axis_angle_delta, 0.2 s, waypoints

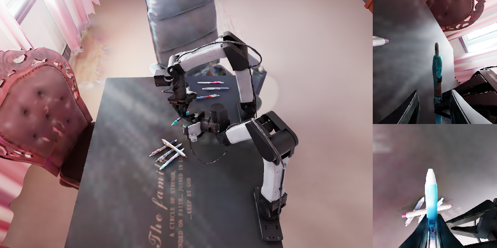R 321 -188 99, -8 49 -87, -85 42 31, 10. L 314 -140 112, 85 -41 -32, 8 -50 86, 37. Camera 316 455 948, -1 -57 -82, -100 2 0

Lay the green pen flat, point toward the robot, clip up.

right gripper: 0.4
left position: 1.9 0.9 1.2; rotation: 0.51 0.78 0.36 9.9; gripper: 3.6
